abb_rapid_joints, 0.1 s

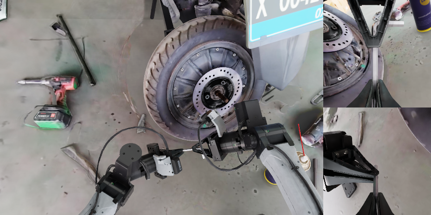R joints 11 74 64 -61 -49 -15, 230 -53 217, 6 78 -62, 60 -52 -61, 5. L joints -29 55 21 18 34 39, 226 -1 187, 43 -87 -24, -83 -27 -48, 6. Camera -5 52 892, 48 0 -87, 1 -100 0
T_ROB_R: MoveAbsJ [11.1,74.4,64.3,-61.2,-49.3,-15.1], vmax, fine, tool0;
T_ROB_R: g_MoveTo 5.5;
T_ROB_L: MoveAbsJ [-28.5,55.4,20.8,17.5,34.1,39.3], vmax, fine, tool0;
T_ROB_L: g_MoveTo 6.0;

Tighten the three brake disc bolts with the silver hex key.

T_ROB_R: MoveAbsJ [11.1,74.4,64.3,-61.3,-49.3,-15.1], vmax, fine, tool0;
T_ROB_R: g_MoveTo 0.0;
T_ROB_L: MoveAbsJ [-28.6,56.2,21.3,18.3,32.7,38.2], vmax, fine, tool0;
T_ROB_L: g_MoveTo 32.1;
